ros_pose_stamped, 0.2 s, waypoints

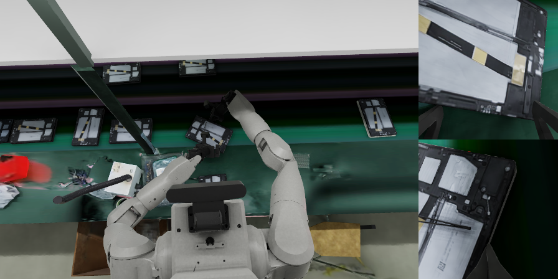R 697 -47 24, -18 59 -79, 94 -12 -31, 0. L 516 -39 29, 46 -44 -77, -27 -90 35, 88. Camera 54 -10 1296, 38 -1 -93, -7 -100 -2
right_pose: {position: {x: 0.6974, y: -0.0467, z: 0.0235}, orientation: {x: -0.739, y: -0.590, z: -0.120, w: 0.303}}
right_gripper: {position: 0.0000}
left_pose: {position: {x: 0.5157, y: -0.0394, z: 0.0289}, orientation: {x: 0.937, y: -0.087, z: 0.266, w: 0.210}}
left_gripper: {position: 0.0884}

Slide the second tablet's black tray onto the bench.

right_pose: {position: {x: 0.6936, y: -0.0489, z: 0.0235}, orientation: {x: -0.739, y: -0.589, z: -0.113, w: 0.308}}
left_pose: {position: {x: 0.5245, y: -0.0302, z: 0.0306}, orientation: {x: 0.937, y: -0.082, z: 0.276, w: 0.197}}
left_gripper: {position: 0.0881}
